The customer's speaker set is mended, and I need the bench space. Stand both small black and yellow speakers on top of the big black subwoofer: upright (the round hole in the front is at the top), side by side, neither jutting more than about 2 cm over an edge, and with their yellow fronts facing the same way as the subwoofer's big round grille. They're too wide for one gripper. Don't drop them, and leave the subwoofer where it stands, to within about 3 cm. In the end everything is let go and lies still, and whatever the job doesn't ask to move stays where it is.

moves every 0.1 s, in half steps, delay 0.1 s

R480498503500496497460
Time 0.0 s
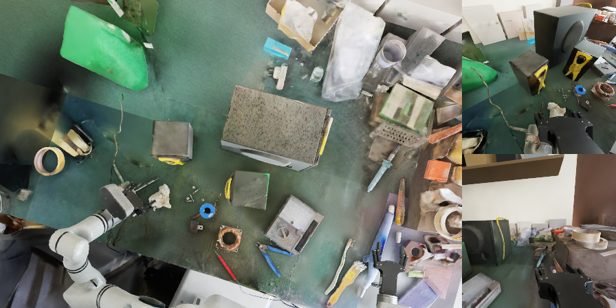C586 R628868201517527595598502481064e567858099 L444868240543583536564500423065e411839177

R461498508499492493460
R439498513500486487460
R430498512500482484466e488492466
R455498508501488492478e505488458
R464496503500488487492
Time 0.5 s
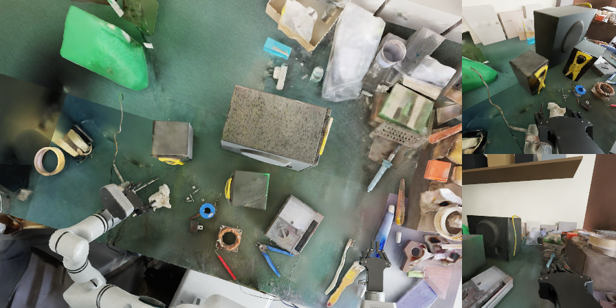C586 R614867204509525596599493492000e565858096 L444868240543583536564500423065e411839177

R445494508499482480500
R446494510500484487500e506490472
R449496510502484486500e515486468
R443496509503478478500
R457494507502484486500
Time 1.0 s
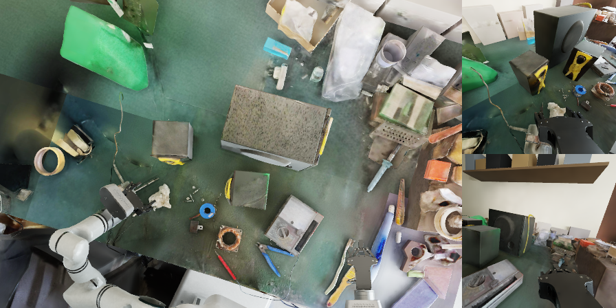C586 R600866207497524597597476509000e567855090 L444868240543583536564500423065e411839177

R457494507502484486500
R440494512503478478500e525488480
R427494515503472475500e535486480
R436494510503474475500
R436492513504474476500
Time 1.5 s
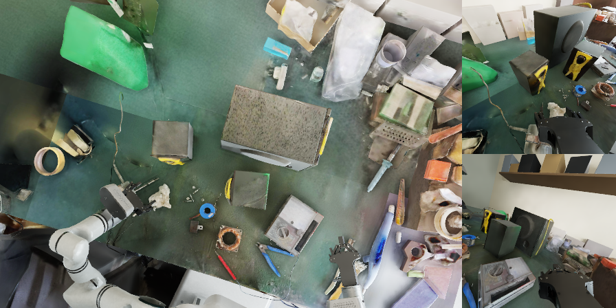C586 R587865209484524596587459525000e571854088 L444868240543583536564500423065e411839177

R432492514506472475500
R432494514506472475500
R430496512506474475500e533494507
R430494512507472474500e535494508
R435496511507474474500
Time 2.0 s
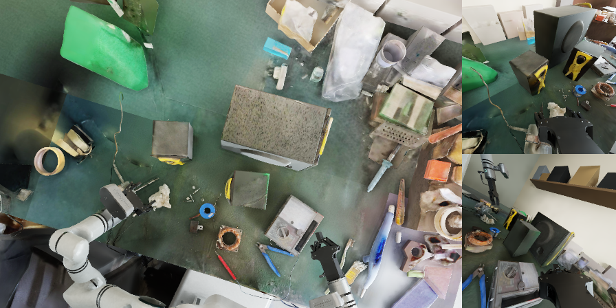C586 R569863213466525591568439542000e576854091 L444868240543583536564500423065e411839177

R433496512508474475500
R428496512508472475500
R428496512510472477500
R425498512511472476500
R425500512510474477500
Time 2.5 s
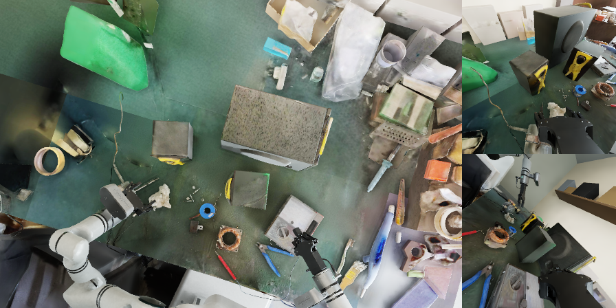C586 R550863216450527582539422549000e582854098 L444868240543583536564500423065e411839177

R430500512509476480500e523500535
R452498507507484487500e522496524
R465502507507488489500
R467504506504490489500
R465502505504490492500
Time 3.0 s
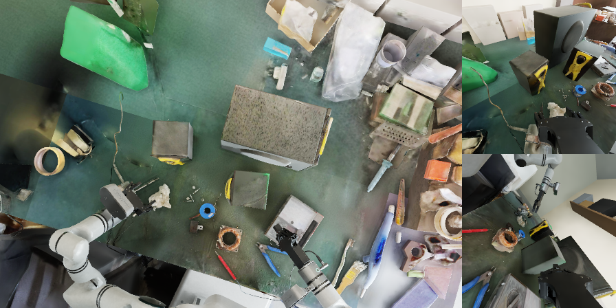C586 R538864218443529577523416549000e585855104 L444868240543583536564500423065e411839177

R470498504505490493500
R475500504503494495500
R480502503503496495500
R481500502502496496500e515494509
R484498502503496498500e520492509
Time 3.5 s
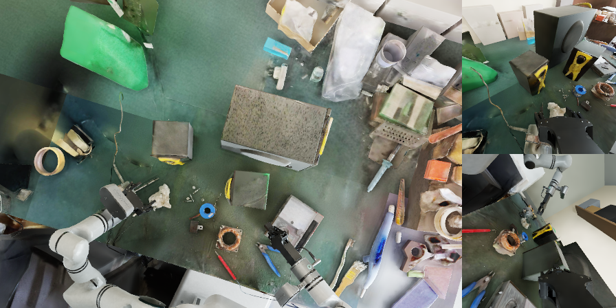C586 R532864218440529574518414548000e586855107 L444868240543583536564500423065e411839177

R487500503503496495500
R487502503502496496500
R491500502
R496500501
hold
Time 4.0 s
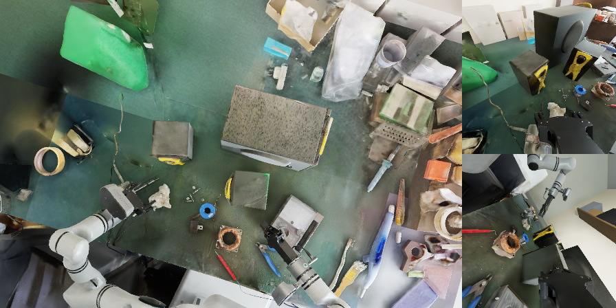C586 R531864219439530574515413547000e587854108 L444868240543583536564500423065e411839177

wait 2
L503500500500502500500e498500501
L511498504503508500500e499498506
L522494508507518502500e497494512
L536488513510528503500e496490521
L545486515512536503500e496486527
L554484516515542503500e495484529
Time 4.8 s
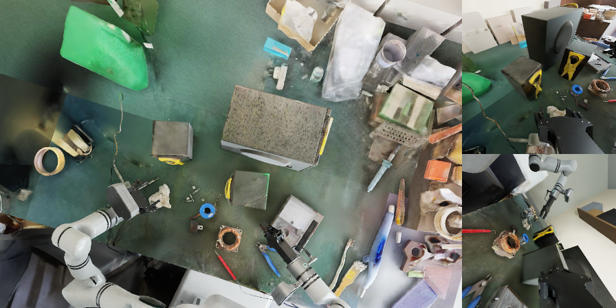C586 R530864219439530574515413547000e587854108 L451866242548582532548506412065e410837181

L560480514517548502500e495480535
L564478513518552503500e496476539
L568478512521554504500e497474541
L572476509524558504500e498470542
L572476507525560503500e499468544
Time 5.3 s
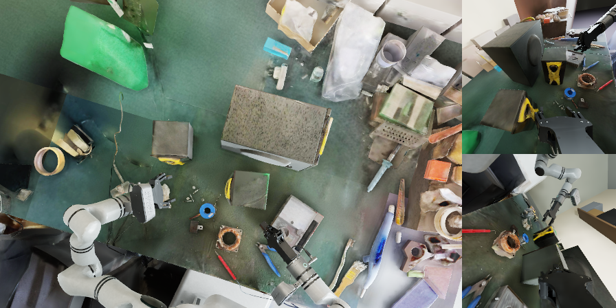C586 R530864219439530574515413547000e587854108 L467862244558579520502524403065e410832190

L572476504526560500500e501464546
L569476503526558500500e502462544
L565476502527556502500e503458546
L561478503528556500500e505456542
L555478502528554500500e507454541
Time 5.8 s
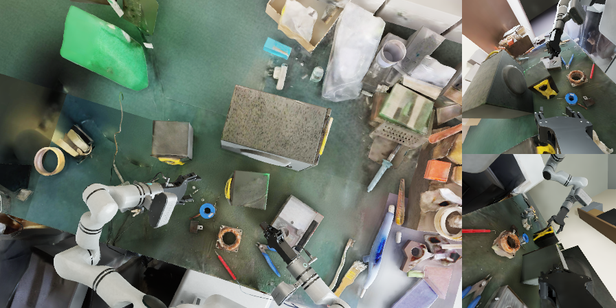C586 R530864219439530574515413547000e587854108 L486857244565576504449547428065e411821201

L551478506527548499500e507452538
L547480508527546499500e507452535
L540482512528542500500e509452531
L534480514528538500500e510452528
L529482518527536499500e509454524
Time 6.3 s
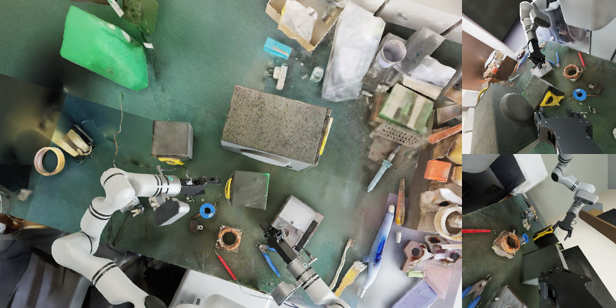C586 R530864219439530574515413547000e587854108 L496853246565576497428561467065e413810209

L523484523527532499500e509456521
L520484525524526498500e509458518
L517482525523522500500e510460515
L514484527523520500500e510464512
L510484525521516501500e507468509
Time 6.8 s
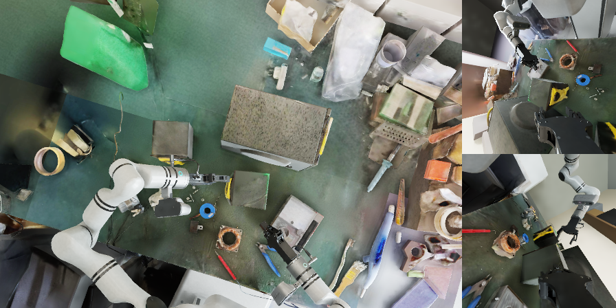C586 R530864219439530574515413547000e587854108 L500850252565576499424565497065e415801213

L507486522517512502500e506472508
L505488519513510500500e507478505
L502492516510508500500e502484503
L503494510507504499500e501490502
L504496505e500494500
